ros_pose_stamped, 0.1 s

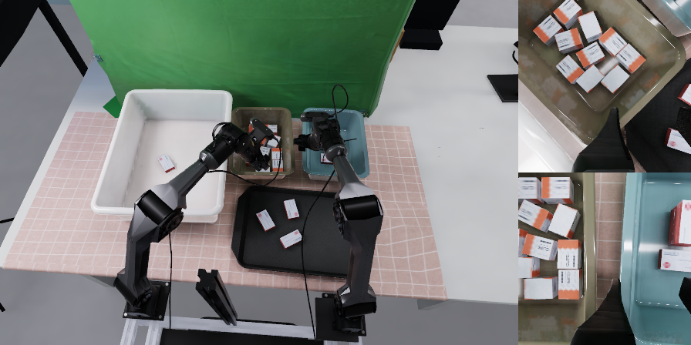R 498 -193 138, 39 4 -92, 6 -100 -2, 59. L 409 -9 180, 32 -24 -92, -67 -74 -4, 59. Camera -142 -46 1029, 51 3 -86, 6 -100 1
right_pose: {position: {x: 0.4977, y: -0.1931, z: 0.1378}, orientation: {x: -0.979, y: -0.030, z: -0.201, w: 0.014}}
right_gripper: {position: 0.0589}
left_pose: {position: {x: 0.4094, y: -0.0088, z: 0.1795}, orientation: {x: 0.913, y: -0.353, z: 0.198, w: 0.055}}
left_gripper: {position: 0.0591}

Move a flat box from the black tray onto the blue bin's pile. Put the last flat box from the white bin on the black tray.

right_pose: {position: {x: 0.4315, y: -0.1612, z: 0.1371}, orientation: {x: -0.977, y: -0.061, z: -0.205, w: 0.016}}
right_gripper: {position: 0.0594}
left_pose: {position: {x: 0.4431, y: 0.0693, z: 0.1890}, orientation: {x: 0.954, y: -0.216, z: 0.205, w: 0.039}}
left_gripper: {position: 0.0593}
